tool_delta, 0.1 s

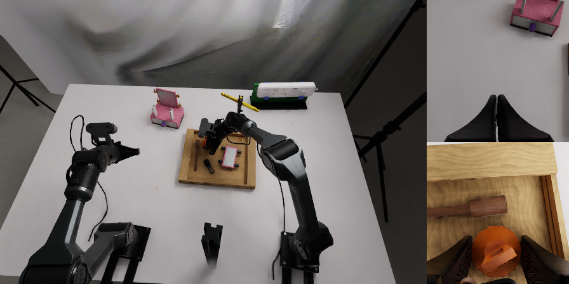R -27 905 531, -49 87 9, 17 0 98, 43. L -312 703 390, -3 78 63, 100 1 5, 0. Camera 930, 0 86 51, 100 0 0

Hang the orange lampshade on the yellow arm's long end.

R516502453499501505457 L500500500500500500500
